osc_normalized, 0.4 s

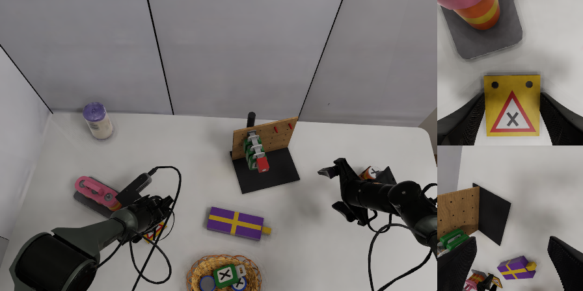R 394 -249 128, 41 39 -82, -70 -44 -56, 87. L 320 221 14, 17 21 -96, 72 -69 -2, 65. Camera 76 8 942, 46 3 -89, 5 -100 -1

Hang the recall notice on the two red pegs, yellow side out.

[0.000, 0.000, 0.000, 0.000, 0.000, 0.000, -0.76, 0.004, 0.003, 0.158, 0.001, 0.000, -0.003, 0.51]
